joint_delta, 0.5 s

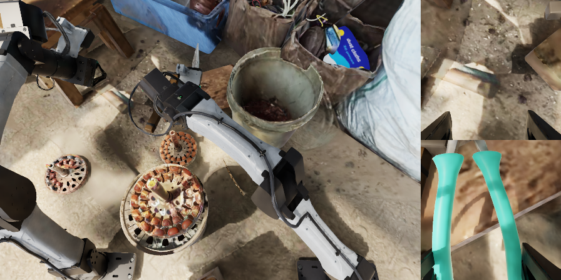R joints 50 150 151 -64 33 50, 449 83 129, 66 -6 -75, -13 -99 -3, 64. L joints 9 108 105 -55 15 22, 476 345 222, 54 -17 -83, -30 -95 0, 59. Camera 52 0 723, 42 3 -91, 4 -100 -2

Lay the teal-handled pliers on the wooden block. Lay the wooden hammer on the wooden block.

R499531510507526499460 L500504498501501498501
